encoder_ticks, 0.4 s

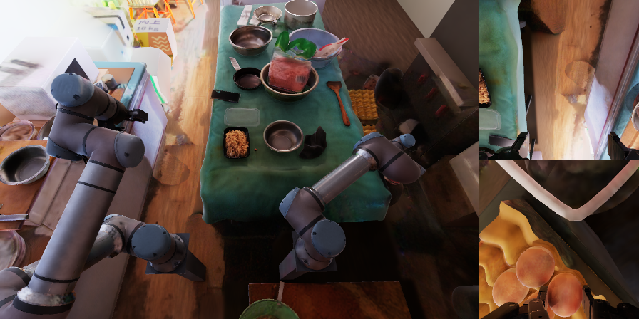R joints 34 -7 49 -133 -71 -102, 644 -862 76, 30 17 -94, -72 69 -10, 42. L joints 73 -127 113 -102 -80 -15, 370 376 779, 48 3 -88, -2 100 2, 87. Camera -194 -15 1405, 53 1 -85, -1 -100 -2
2436,1967,2602,535,1242,887,42,2878,604,3329,886,1133,1878,87

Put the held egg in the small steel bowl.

2426,1834,2695,580,1243,878,25,2822,603,3363,834,1123,1876,87
